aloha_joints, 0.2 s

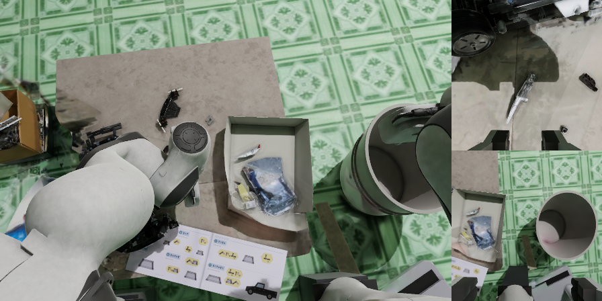R joints -3 -45 -4 -143 -4 99 40, 317 -357 439, 1 -2 -100, 1 -100 2, 78. L joints -48 14 15 -147 8 155 -90, 373 89 83, 0 14 -99, 100 8 1, 26. Camera 150 -1 989, 29 -2 -96, -8 -100 0
[-0.839, 0.239, 0.269, -2.559, 0.133, 2.713, -1.565, 0.33, -0.047, -0.779, -0.066, -2.501, -0.063, 1.733, 0.690, 1.00]

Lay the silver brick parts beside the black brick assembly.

[-0.831, 0.245, 0.268, -2.568, 0.131, 2.727, -1.546, 0.34, -0.047, -0.779, -0.066, -2.501, -0.063, 1.733, 0.690, 1.00]
